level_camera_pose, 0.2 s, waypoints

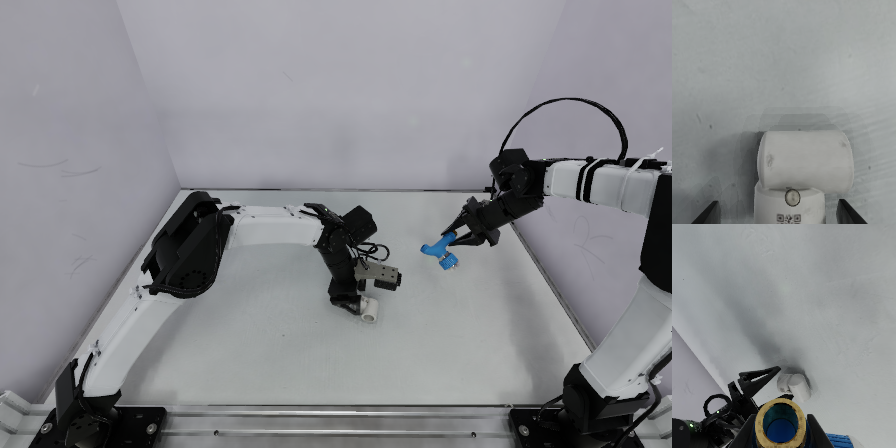R 264 494 537, -61 77 19, 60 60 -53, 27. L 58 623 459, 36 93 -8, -23 1 -97, 67. Camera 653, 1 65 76, 100 -1 0
R566624384439577519560560447027 L515656365536593492477501403067

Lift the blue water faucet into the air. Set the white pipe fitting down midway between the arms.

R566623384439577519560560447000 L515659364535593490477499403067
